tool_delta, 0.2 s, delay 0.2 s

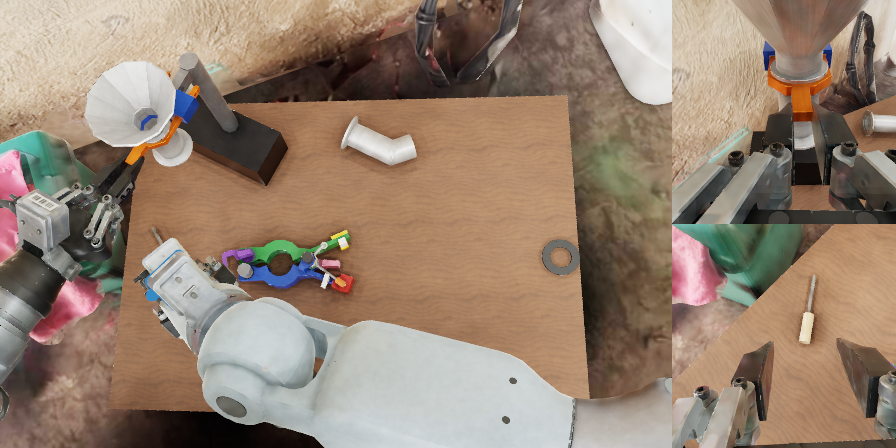R -281 758 140, -52 76 38, 69 13 71, 43. L -299 642 253, 46 26 85, 88 1 -48, 12. Camera 967, -11 96 26, 99 11 0

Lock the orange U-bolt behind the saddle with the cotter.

R487496537485515503499 L500500500500500500488
